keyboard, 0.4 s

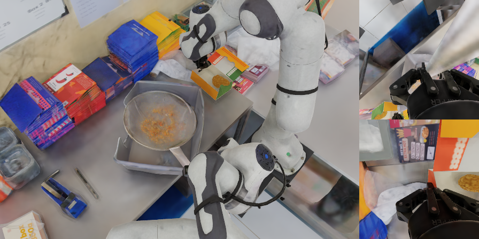R 95 1036 933, 4 100 4, 66 0 -75, 2. L 34 919 363, -49 84 22, -87 -45 -21, 31. Camera 1098, 0 85 53, 100 0 0

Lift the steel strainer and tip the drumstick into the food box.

R> f10 x2 L> f11 x31
